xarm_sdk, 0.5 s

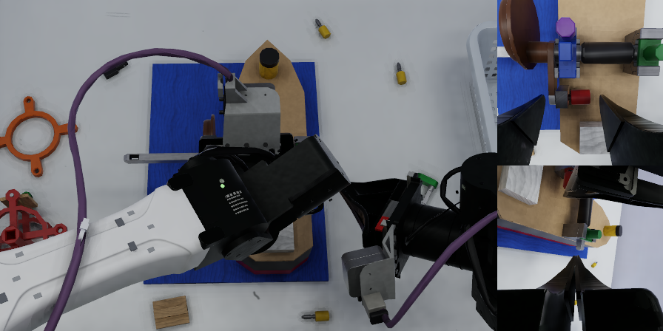R 255 -114 149, 33 85 -40, 54 18 82, 0. L 268 4 123, 65 2 -76, 5 -100 1, 57. Camera 4 4 860, 37 0 -93, 2 -100 1
right.set_servo_cartesian([255.4, -114.3, 149.0, 116.1, -23.5, 147.5])
right.set_gripper_position(0)
left.set_servo_cartesian([267.9, 4.1, 123.1, 179.2, -40.9, 3.3])
left.set_gripper_position(580)

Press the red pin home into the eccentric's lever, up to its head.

right.set_servo_cartesian([255.3, -114.3, 149.0, 116.1, -23.4, 147.5])
left.set_servo_cartesian([268.9, 6.6, 111.1, 180.4, -40.2, 2.1])
left.set_gripper_position(575)
